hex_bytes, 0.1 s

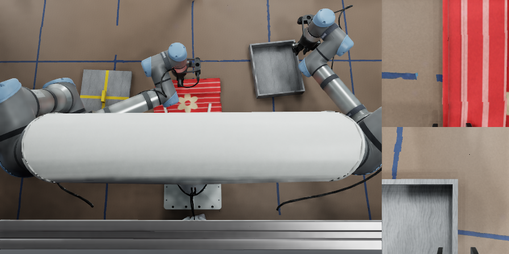R 516 1510 754, 0 100 0, 99 0 11, 36. L -67 1577 639, 1 100 -1, 4 -1 -100, 37. Camera 1602, -1 97 24, 100 1 0

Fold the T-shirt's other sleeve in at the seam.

80080080080080080098B8048047EB8008008009FF
